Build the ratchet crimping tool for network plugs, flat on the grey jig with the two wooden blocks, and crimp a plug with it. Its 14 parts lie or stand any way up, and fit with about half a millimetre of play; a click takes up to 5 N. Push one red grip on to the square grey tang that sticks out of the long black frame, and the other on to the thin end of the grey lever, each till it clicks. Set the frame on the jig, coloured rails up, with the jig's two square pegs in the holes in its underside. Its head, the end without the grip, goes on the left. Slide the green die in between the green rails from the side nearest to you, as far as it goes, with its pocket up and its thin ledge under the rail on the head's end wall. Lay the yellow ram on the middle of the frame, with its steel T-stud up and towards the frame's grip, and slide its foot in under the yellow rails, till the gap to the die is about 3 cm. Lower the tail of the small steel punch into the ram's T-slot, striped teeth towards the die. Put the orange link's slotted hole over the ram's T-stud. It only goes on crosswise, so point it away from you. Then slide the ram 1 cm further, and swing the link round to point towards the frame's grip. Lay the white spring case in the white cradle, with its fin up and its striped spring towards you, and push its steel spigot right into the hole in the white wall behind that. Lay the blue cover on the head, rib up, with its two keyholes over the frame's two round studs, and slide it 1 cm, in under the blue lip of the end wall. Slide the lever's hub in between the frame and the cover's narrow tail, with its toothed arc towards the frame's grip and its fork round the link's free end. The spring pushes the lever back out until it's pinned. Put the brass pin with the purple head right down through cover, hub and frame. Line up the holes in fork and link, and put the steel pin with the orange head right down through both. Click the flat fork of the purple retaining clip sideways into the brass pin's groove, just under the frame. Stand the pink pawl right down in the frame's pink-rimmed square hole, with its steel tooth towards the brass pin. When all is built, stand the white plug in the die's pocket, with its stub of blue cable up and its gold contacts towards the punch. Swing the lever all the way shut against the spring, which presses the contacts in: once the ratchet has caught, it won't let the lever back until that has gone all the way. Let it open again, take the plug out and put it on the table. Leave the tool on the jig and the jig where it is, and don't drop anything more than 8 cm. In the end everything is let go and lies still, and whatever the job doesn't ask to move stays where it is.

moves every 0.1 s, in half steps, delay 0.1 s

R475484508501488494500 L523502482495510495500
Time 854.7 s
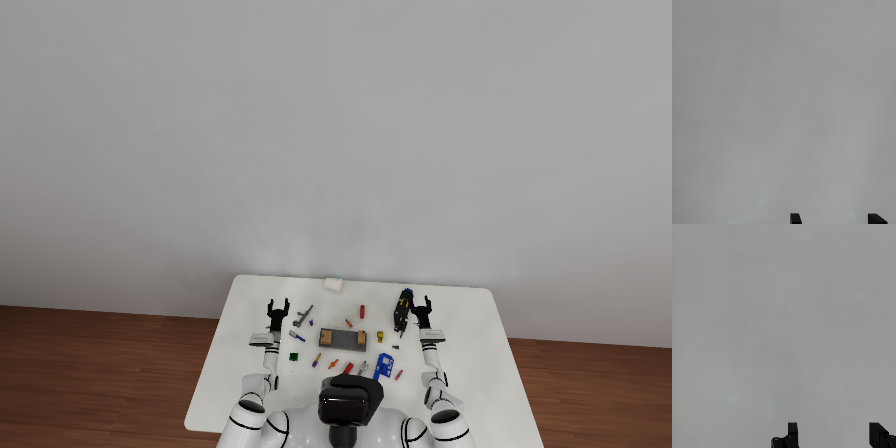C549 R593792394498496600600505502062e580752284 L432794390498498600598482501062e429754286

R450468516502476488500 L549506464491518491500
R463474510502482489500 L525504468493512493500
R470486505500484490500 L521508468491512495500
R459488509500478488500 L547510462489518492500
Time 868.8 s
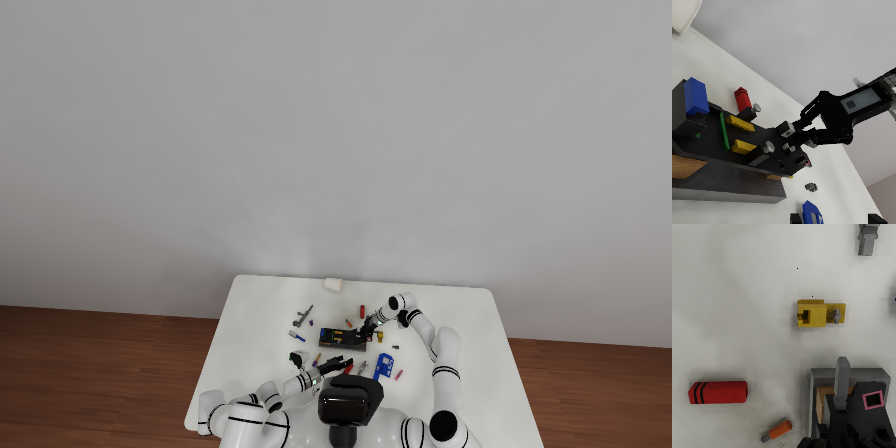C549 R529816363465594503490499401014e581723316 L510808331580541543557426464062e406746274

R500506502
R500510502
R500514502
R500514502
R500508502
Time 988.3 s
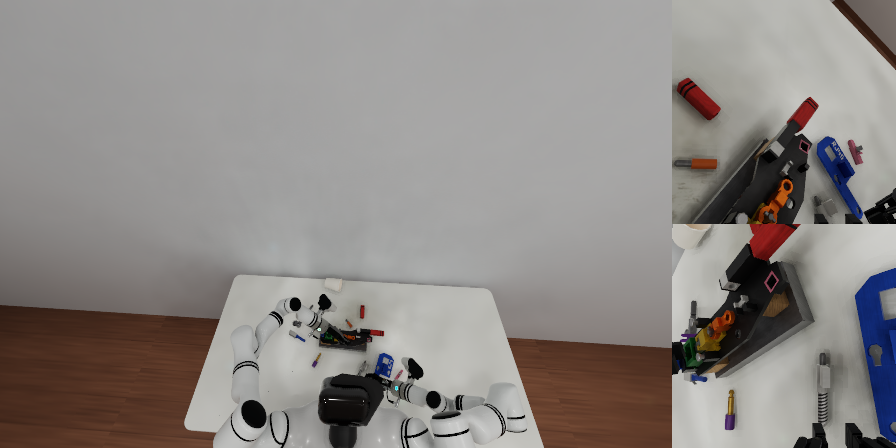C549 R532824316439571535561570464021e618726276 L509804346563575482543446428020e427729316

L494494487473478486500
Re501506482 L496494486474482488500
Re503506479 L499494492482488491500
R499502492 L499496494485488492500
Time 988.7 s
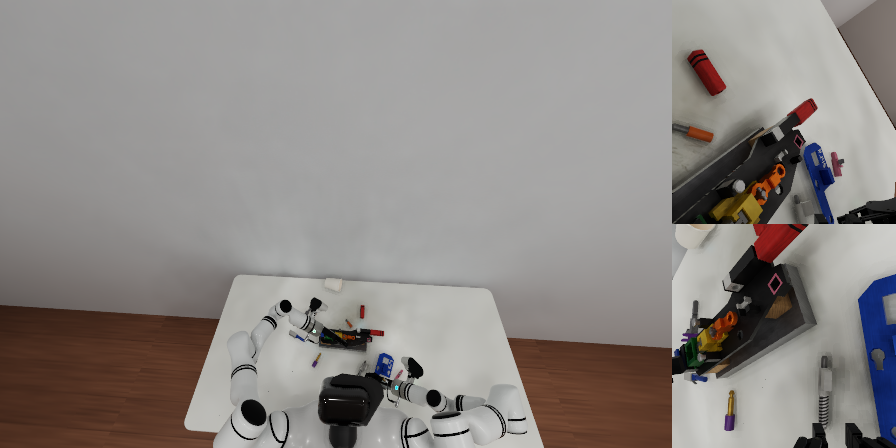C549 R532824316440571536561570464021e618726275 L508803344571567479547432444020e425732314

L501494492480488491500
L497496492480488491500
L501494492485490492500
L501496496491494495500
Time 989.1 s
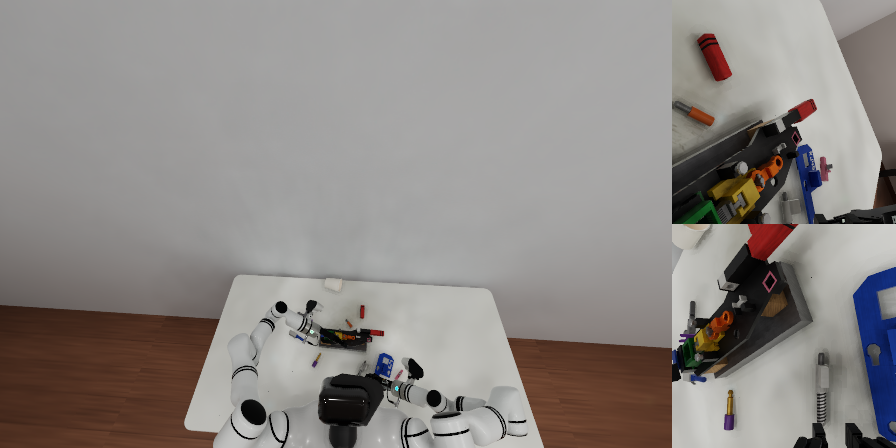C549 R532824316439571536561570464021e618727274 L507802342577560477547423456020e426733313

hold
hold
L502496502
L502498502
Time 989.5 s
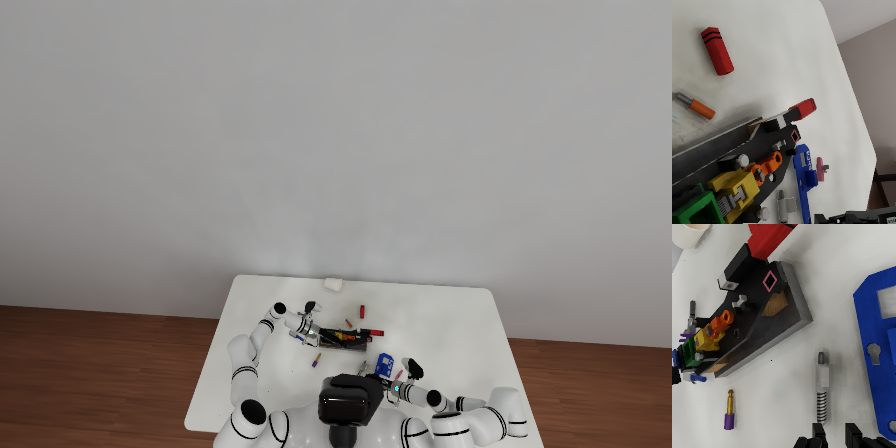C549 R532824316439571536561570464021e618727274 L507802342577559477547422458020e426734312

hold
hold
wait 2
R506508525
R511514545
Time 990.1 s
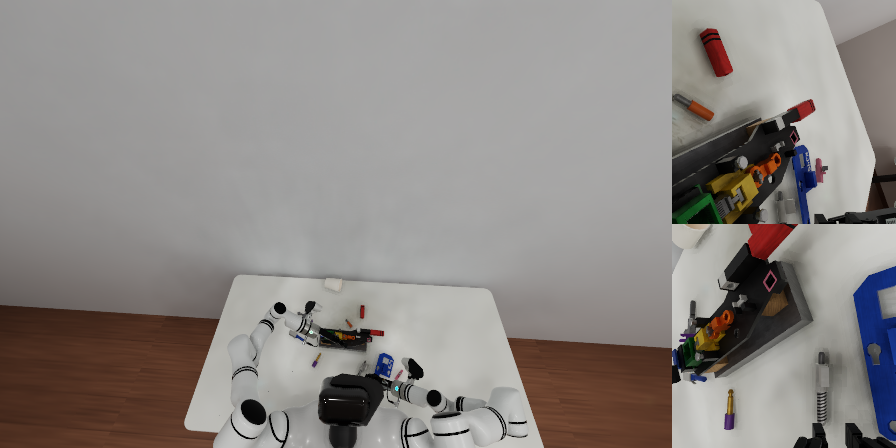C549 R532824318439571535561571464021e618727274 L507802342577559477547422458020e426734312

R512512539
R500514526
R498516527
R498514529
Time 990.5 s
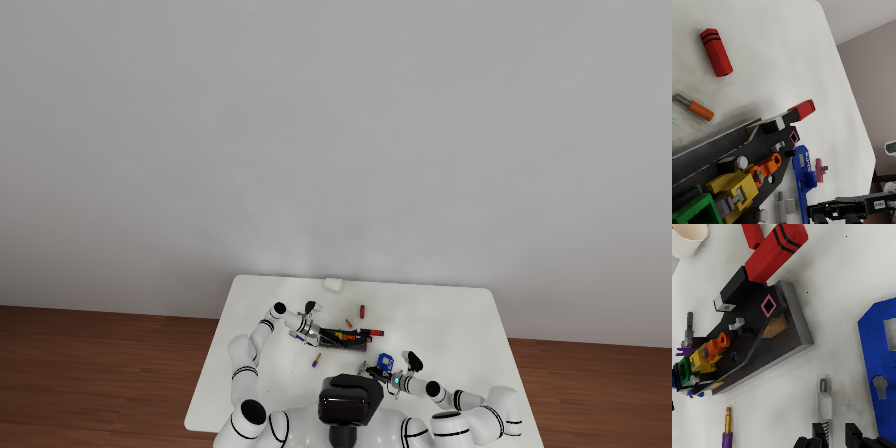C549 R533827325439571536561570464021e616729275 L507802342577559477547422458020e426734312

R498508514
R493508509
R491512507
R489512508
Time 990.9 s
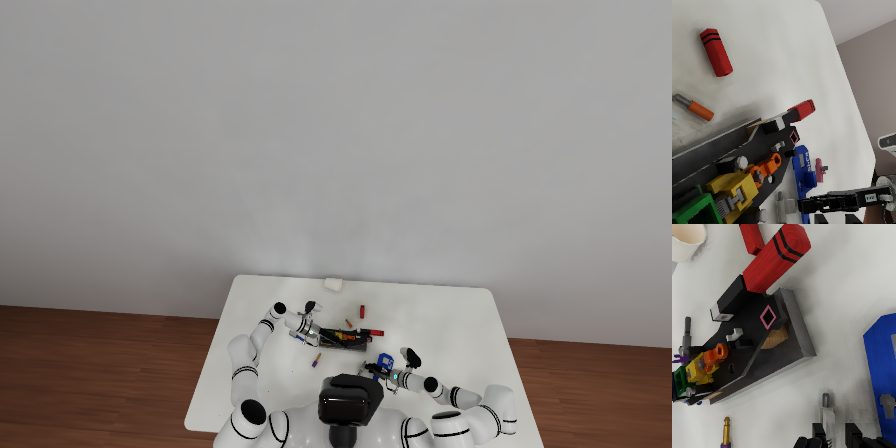C549 R532829327439571536561570464021e614732276 L507802342577559477547422458020e426734312

R491510507
R491510507
R491510507
R493506505
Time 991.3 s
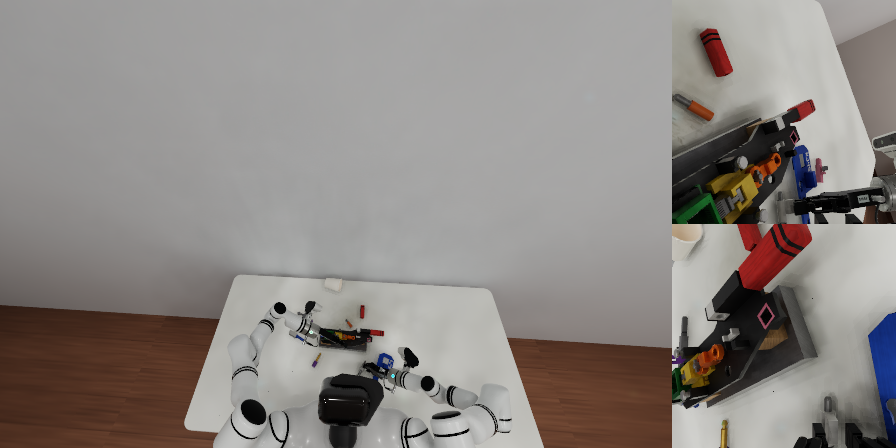C549 R530831328439571536561570464021e612733277 L507802342577559477547422458020e426734312

R497504505
R500502502500500500492
R500502502500500500492
R502502500500500500493
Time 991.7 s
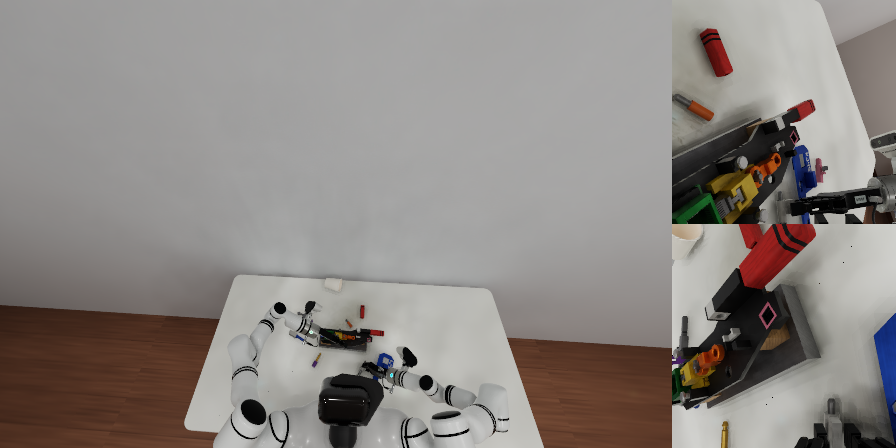C549 R530831329439571536561571464014e612734277 L507802342577559477547422458020e426734312

R502502502
R502502502500500500487
R500502500500500500488
R500502500500500500493
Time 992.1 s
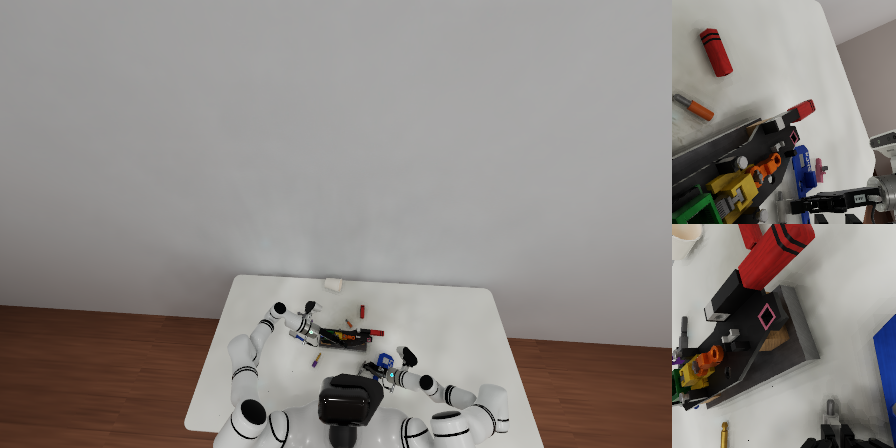C549 R530832329439571536561571464007e612734278 L507802342577559477547422458020e426734312

R500500500500500500493
R500500500500500500493
hold
R500486500 L490496504512508502500
R500472500 L481492507523516502500
R485448510500494500493 L472494513525518506500
R474436514500488500493 L470494513526518508500
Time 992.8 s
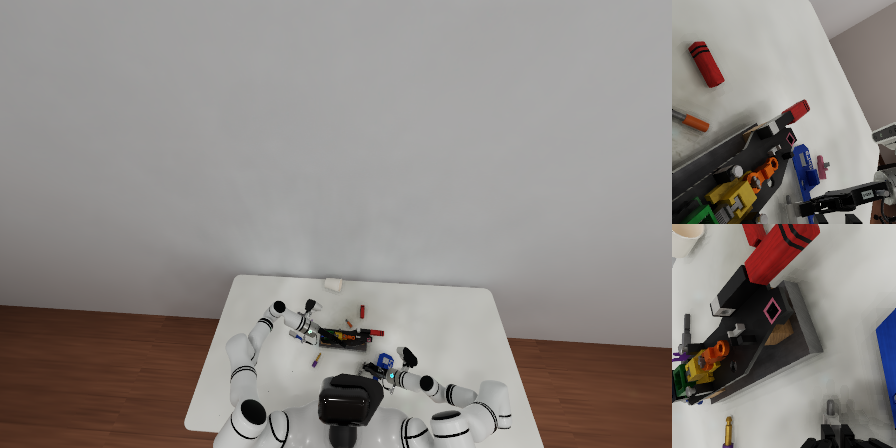C549 R529828327438571533561570463007e613730283 L505800344574563478543429445020e424732313

R479450520502488500493 L481494509517512505500
R471460521498482498493 L479496509517512503500
R452460514491472497493 L475496510523518504500
R456462519498476498493 L481496507517514505500
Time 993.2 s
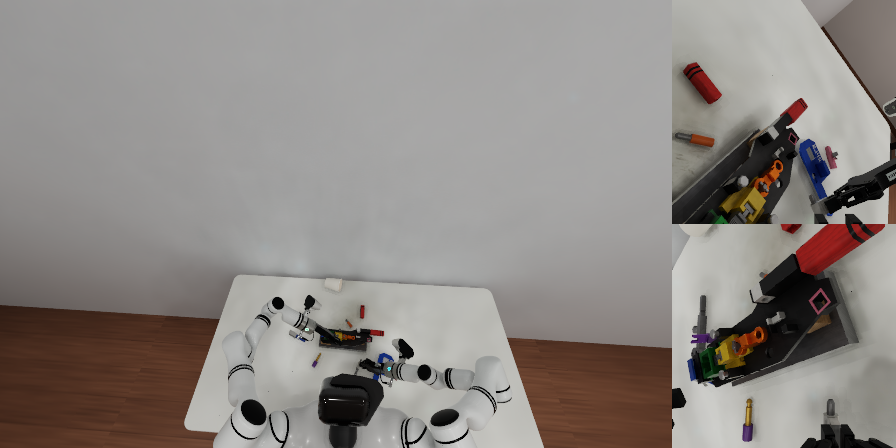C549 R522819329435573522566568469007e610719297 L501799345570568479538439430020e422729314

R467470519495476495493 L479496509517514505500
R472476515488470488493 L473496510521520507500
R472472527491468481493 L474494512521520507500
R479478524492470477493 L477492510519518507500
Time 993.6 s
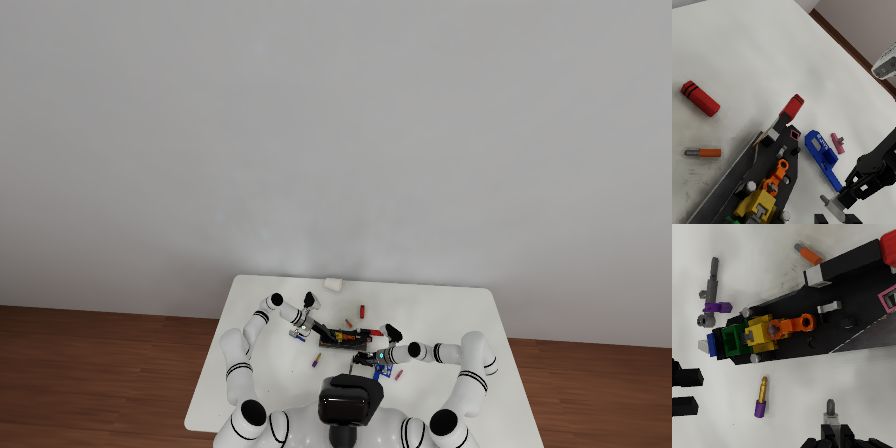C549 R517815332439579505576561477007e600709311 L497798347566573481531451418020e421726315

R486482525494472473493 L481496507515516506500
R493486530495476468493 L483496507513514504500
R497486535499480466493 L488500504507506503500
R502486540500484464493 L494500501
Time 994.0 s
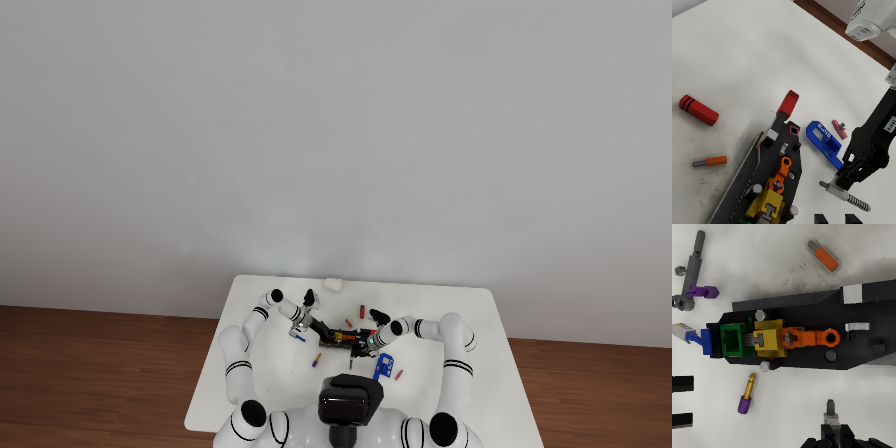C549 R517812337457590493590541486008e584700320 L494796348562576481524459412020e421724316

R510486547504488463493 L496502501
R514486550506492463493 L496504501
R516484548507496465493 L496504501
R511484543507500470493 L498502498
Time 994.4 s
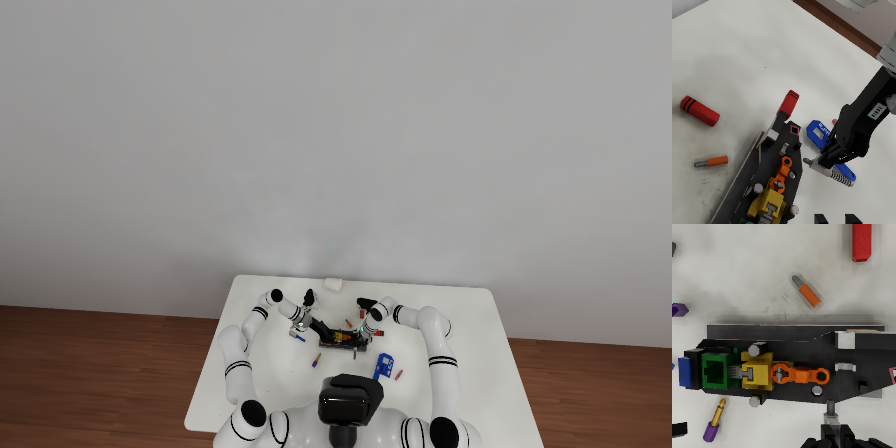C549 R521810347483598494598517491008e569696324 L494797348562576482524459412020e420724316

R507490529507500479493 L498502500
R506494523507500483493
R505494521508502485493e473514498
R501494518506500489493e484518499
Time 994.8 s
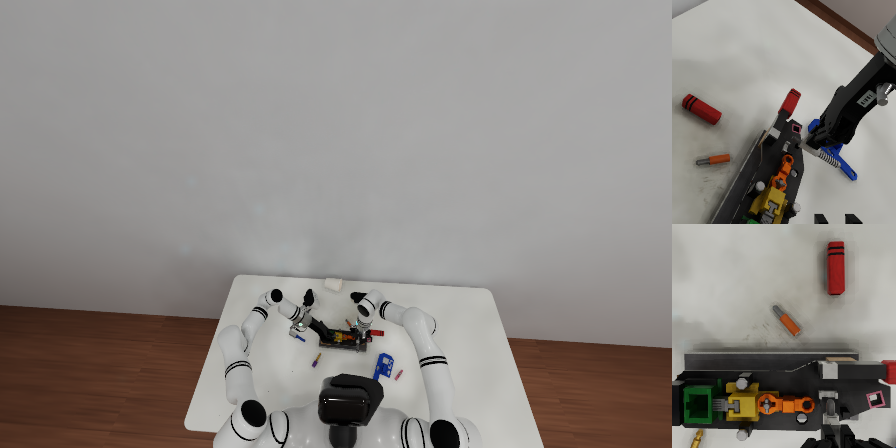C549 R522808353496600500599504490008e560696324 L494797349562577482525459412020e420724316

R503506506501500494493
R504514499
R500516498
R498514500e506530497
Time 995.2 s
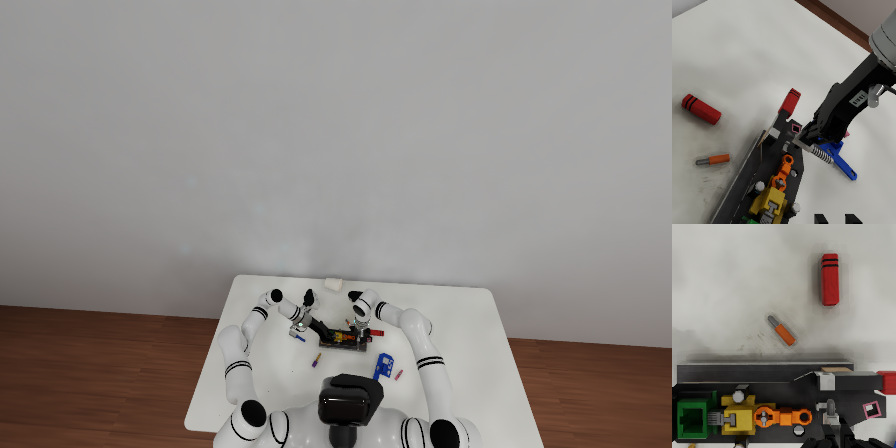C549 R523810354499600500599501489008e559700324 L494797349562577482525459412020e420724316

R498514500e508534497
R506516499
R504510497
hold
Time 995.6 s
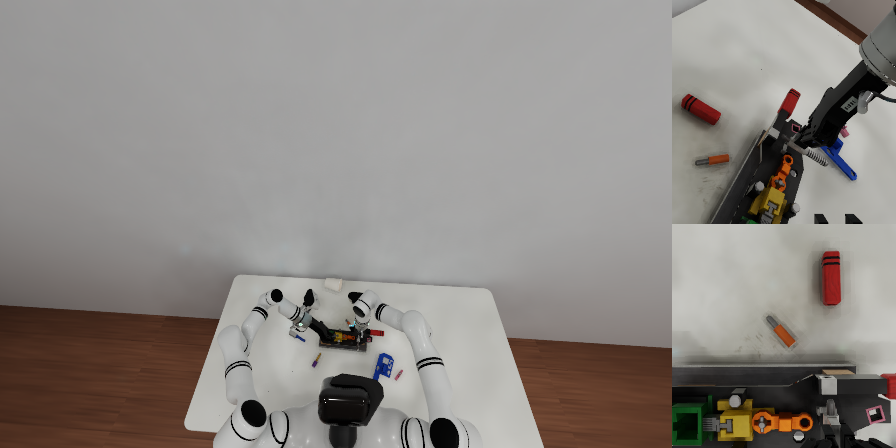C549 R523812355499600500599501489008e560704324 L494797349562577482525459412020e420724316

hold
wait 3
R498504500
R498510500
R500514502
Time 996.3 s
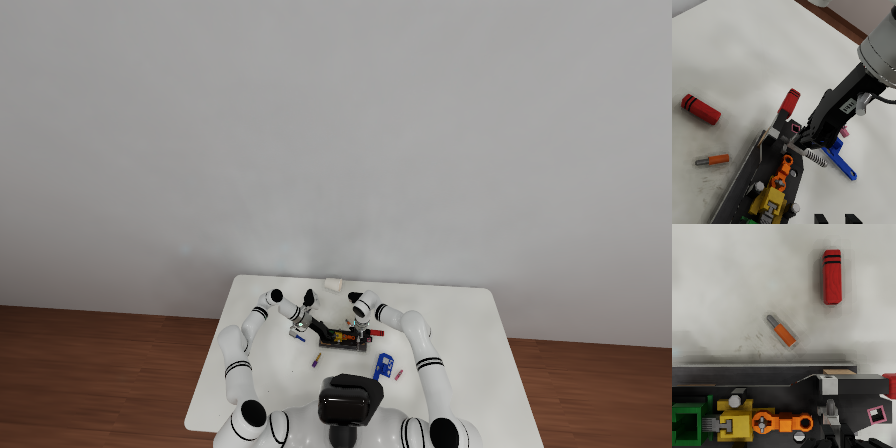C549 R523813355499600500599501490008e559705323 L494797349562577482525459412020e420724316

R500514502
R503510508e499528494
R502504514e497528494
R506506511
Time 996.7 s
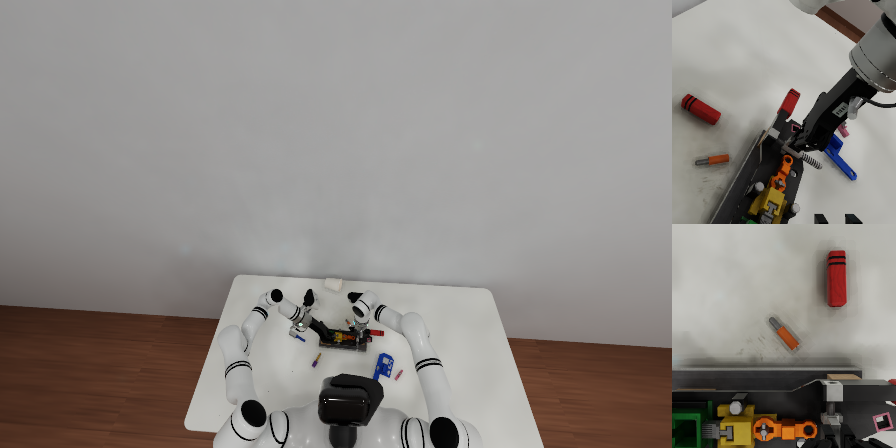C549 R523814356499600500599501490008e559708323 L494797349562577482525459412020e420724316

R504504512
R502500512
R503500516
R502500510
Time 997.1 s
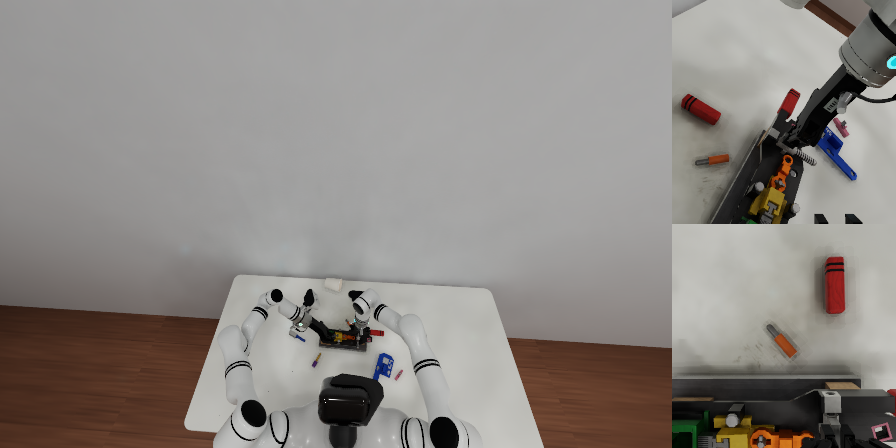C549 R523815358499600500599501490008e557710322 L494797349562577482525459412020e420724316

hold
hold
hold
R500500500500500500514
R500500500500500500509
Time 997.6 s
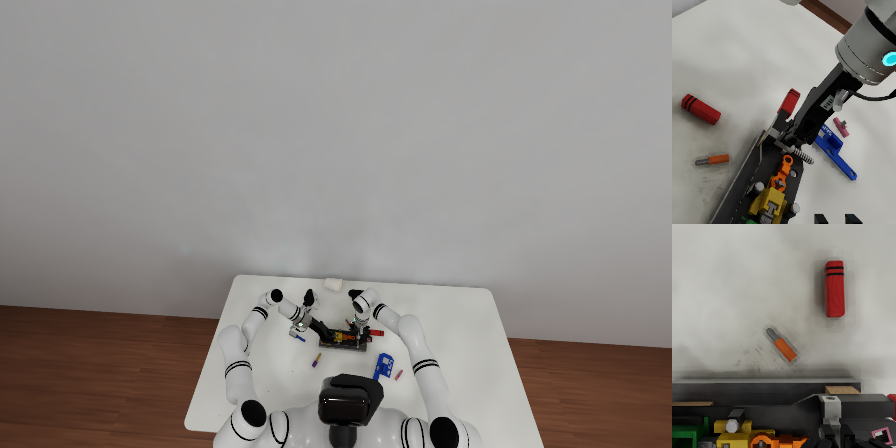C549 R523815359499600500599501489009e556710322 L494797349562577482525459412020e420724316

R500490500500500500507
R500478500
R500460500
R500448500
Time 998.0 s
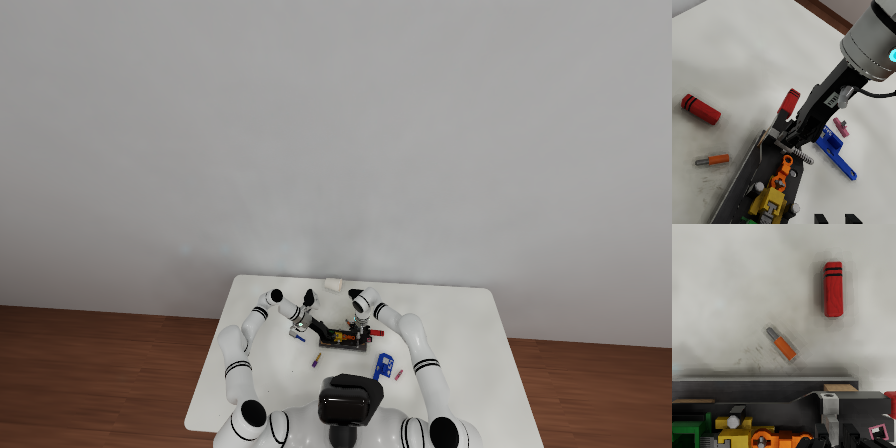C549 R523811358499600500599501490016e558708323 L494797349562577482525459412020e420724316

R500464502
R501486504
hold
hold
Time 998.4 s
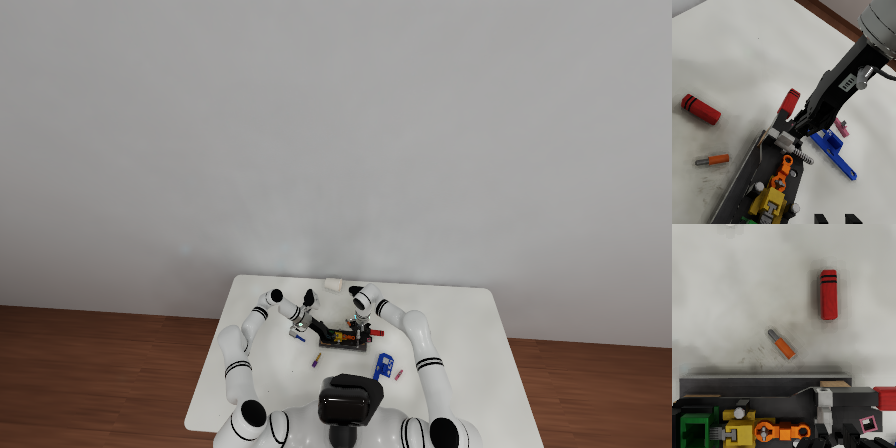C549 R523807359499600500599501489016e561704324 L494797349562577482525459412020e418725314

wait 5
R512510476504504499500 L492516489507492493500
R525520452510508498500 L482532478516484485500
R524516460506504501500 L475530482509486491500
R525514464508504501507e554506495 L475528486509486491500
R531522455510510500507e558514493 L483526484514484488500
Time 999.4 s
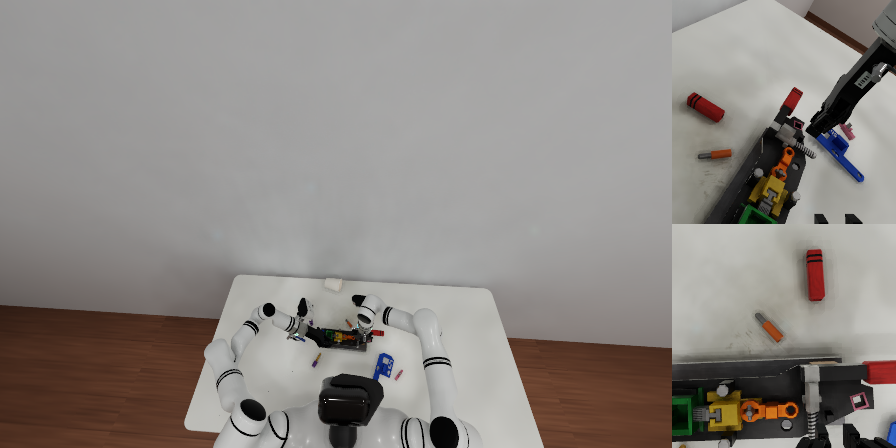C549 R527810351499600506599502483018e569703324 L492801345569572494528466410020e410731304

R533528438508506501505 L474536474512482488500
R534524444510508500505 L476532479512482486500
R531524440510508500505 L481532481510482486500
R529524441510506500500e547554476 L485530480508484487500
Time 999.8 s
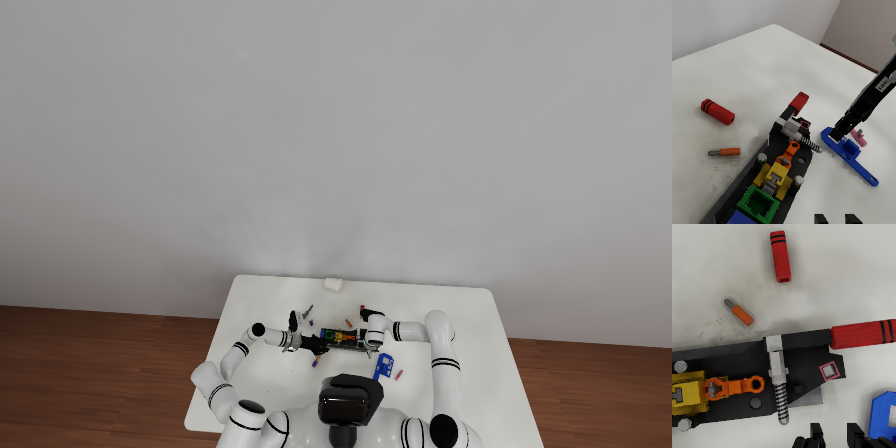C549 R534815339500599513597503476026e579707321 L488808341575565508534472410020e404738290

R527524441510506500505e552572468 L487524484508486489500
R534532432508510501500 L488520486507488491500
R530530432506508501500 L490516487505490493500
R525524441506506501500e537570454 L493510495501492496500
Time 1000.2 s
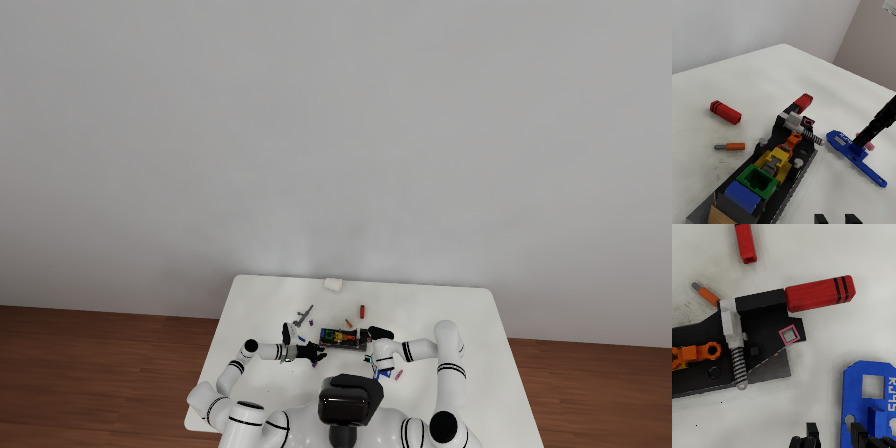C549 R540820328501598521595505471031e586717316 L486812337578560517538475411020e405743280

R522520450506506501500e538576445 L496504501
R520522450504508501500 L499500504
R516518459504506501500
R508510474e518540461
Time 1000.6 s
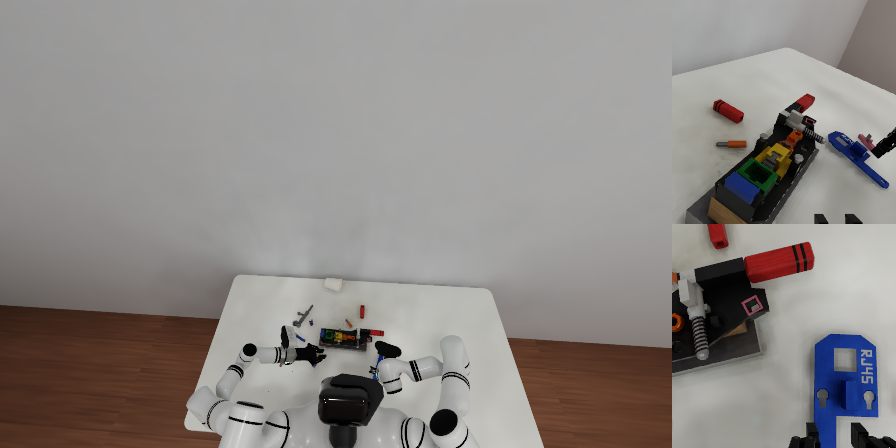C549 R544823320502597526594507467031e592728308 L485812337579559518540475412020e405744278

R505506481502504502500e519542454
R507510479502506502500
R506510477
R505506481500502502500
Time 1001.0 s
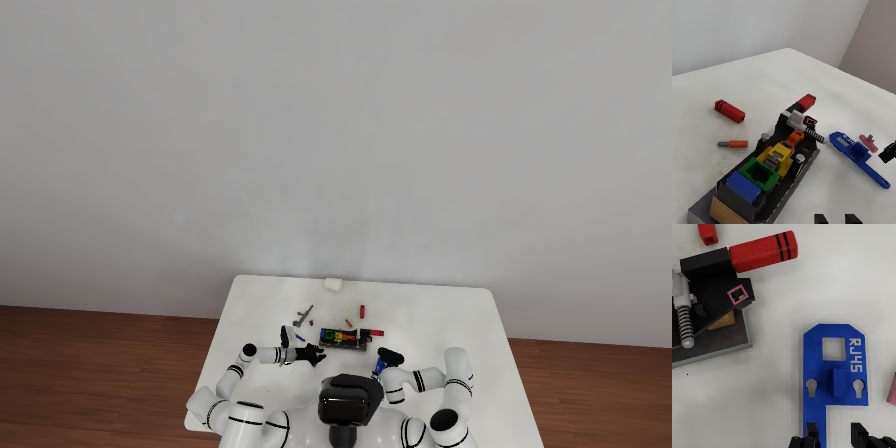C549 R545825317502596528594508466031e594734301 L485812337579559519540474412020e405744277

R506504485e515532455
R508506485502504500500e514536447
R509510478500506500500
R499506484
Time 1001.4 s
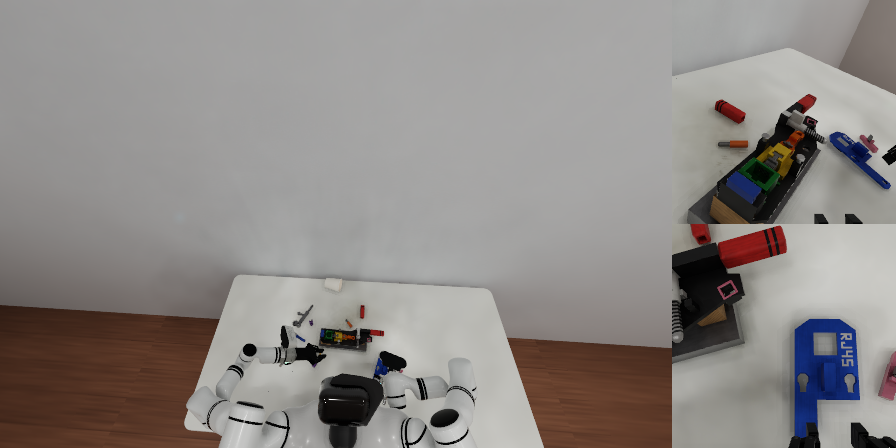C549 R547826314502596529593508465031e596738295 L485813337579559519540474412020e405744277

R499500496e505512479
Re505512481
R499502494
R499502496
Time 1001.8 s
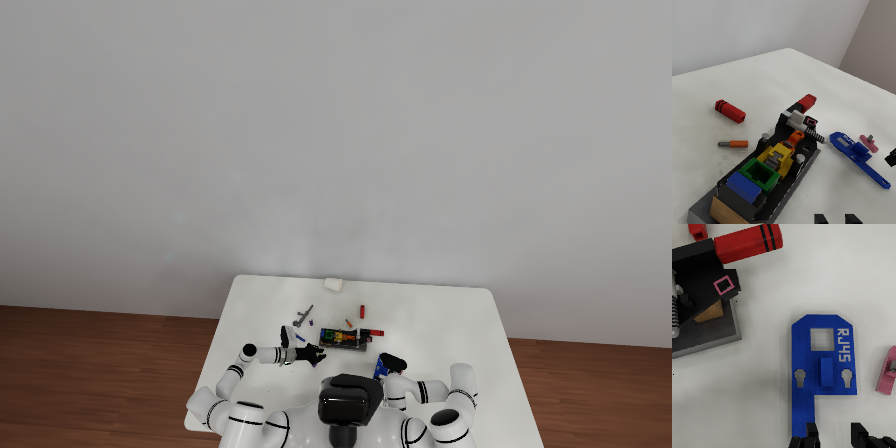C549 R546826314502596529593509465031e597740292 L485813337579559519540474412020e405744277

hold
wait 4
R508500527508502499500
R514500548514502496500
R517500544513502494500e499514480
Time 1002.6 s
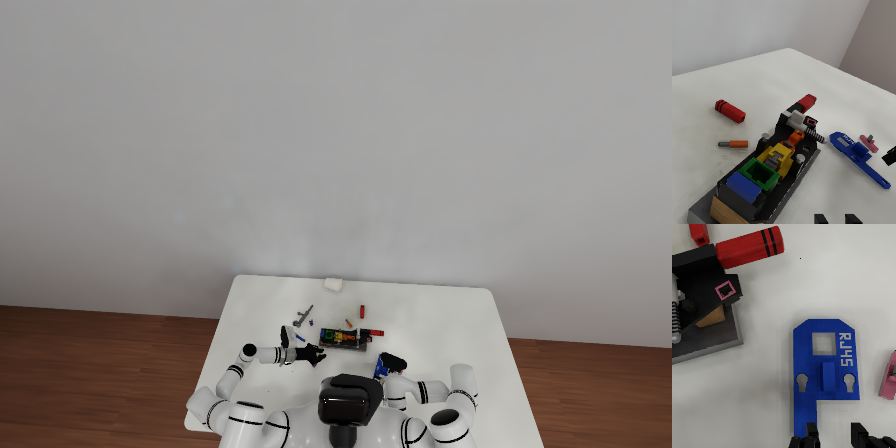C549 R548826318503594533593509464031e597740291 L485813337579559519540474412020e405744277

R514502534513500494500e499522468
R514510522512504496500
R510508515508502497500
R504512510
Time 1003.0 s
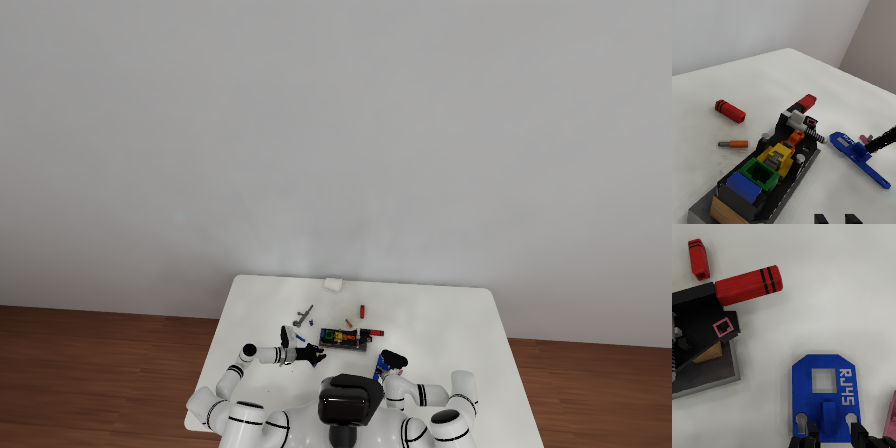C549 R551826324507591541593509465031e597743287 L485813337579559519540474412020e405744277

R501516508e498514476
R501518506e497518470
R500512498
R498510500
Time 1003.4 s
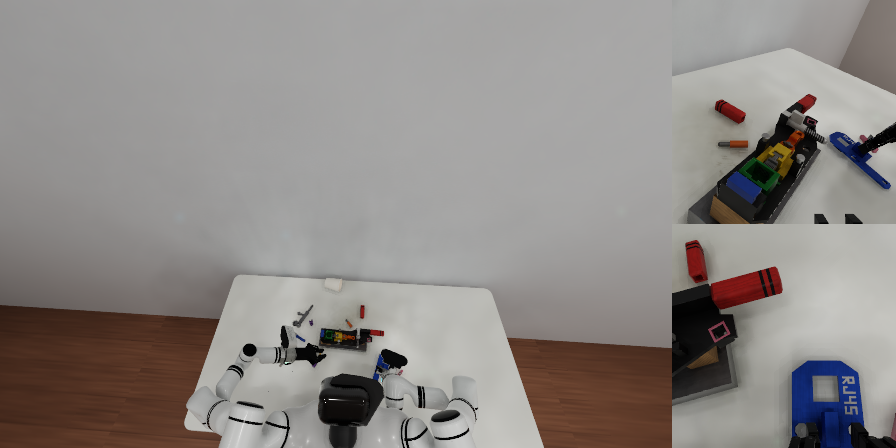C549 R551829325507591541593509465031e596745284 L485813337579559519540474412020e405744277

R499512506
R501514506e495510483
R501508504e497510480
R500508498500502500493
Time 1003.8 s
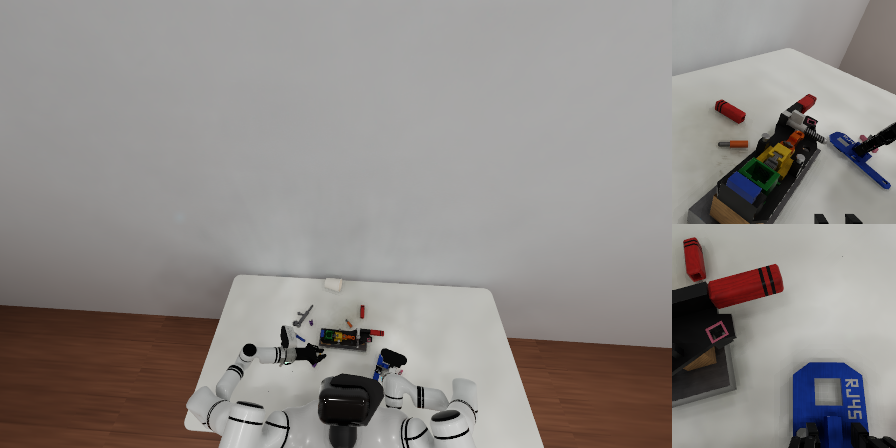C549 R551831327507591541593509465031e596746283 L485813337579559519540474412020e405744277

R498506498500500500493
R498504498500500500488
R500502498500500500492
R500502500500500500493
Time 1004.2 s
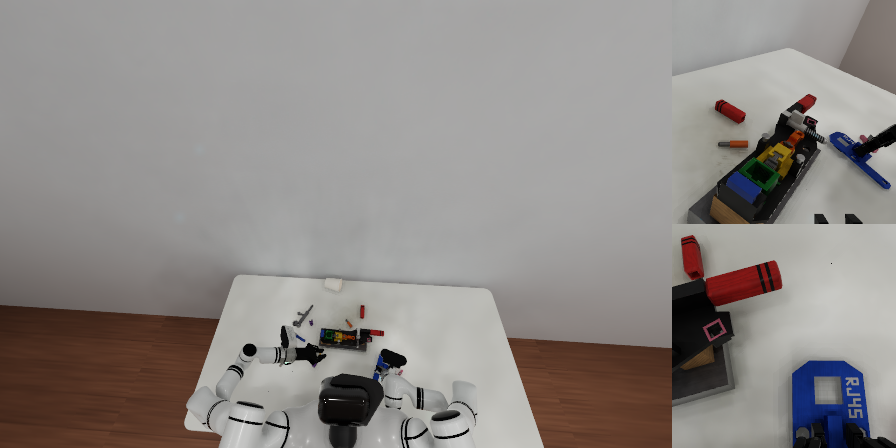C549 R551832327507591541593509465018e596746281 L485813337579559519540474412020e405744277

hold
R500502500500502500483e497508484
R500500500500500500484e497508482
R499502496498500500489
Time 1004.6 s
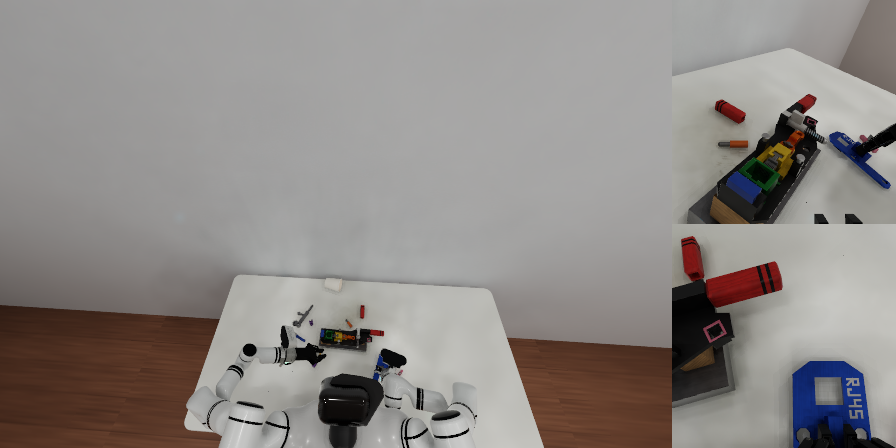C549 R551832327507591542593509465012e595747280 L485813337579559519540474412020e405744277

R500500498498500500488
R500500498500500500488
hold
hold
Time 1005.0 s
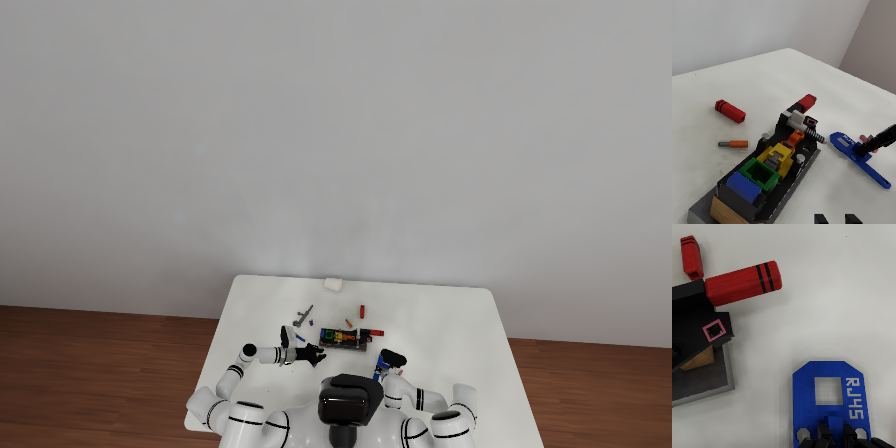C549 R551832327507591541593509465012e595747280 L485813337579559519540474412020e405744277

hold
R500486500
R500470500
R492448511500492498490
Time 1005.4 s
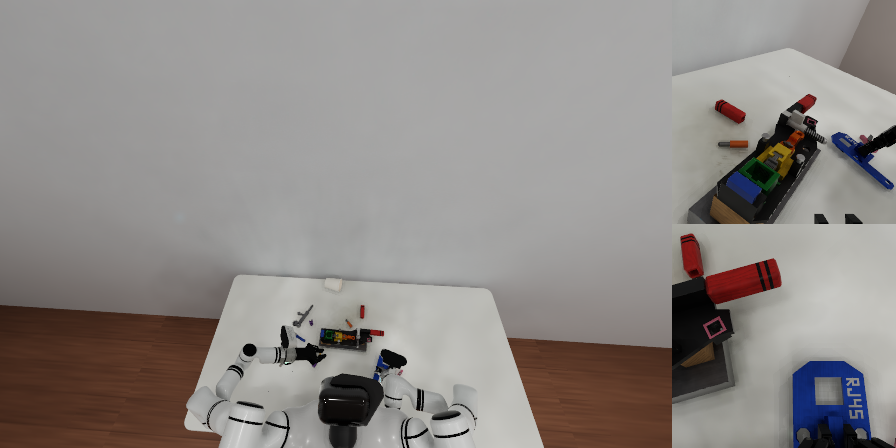C549 R551829326507591540593509464012e595746281 L485813337579559519540474412020e405744277

R483436519497484496490
R472438527495472497490
R468446527495464495490e496478549
R467450532495462495490e492476550
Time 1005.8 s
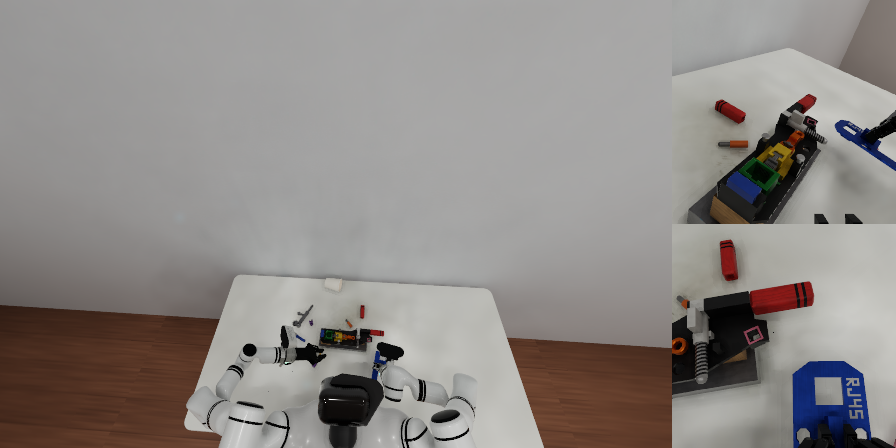C549 R546818329502593537598505482012e595743289 L485813337579559519540474412020e405744277

R462454530493462495490
R463456532495462495490
R465460532497462496490
R465464532497462496490
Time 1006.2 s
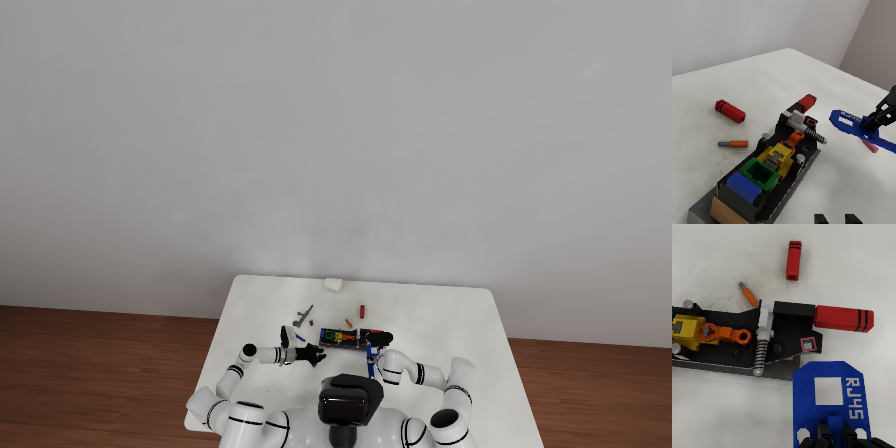C549 R538810333495595531600502510012e593737299 L485813337579559519540474412020e405744277

R465466534497462496490
R463468534498460498490
R463470534500462498490e487472530
R465474534500462498490e484478527
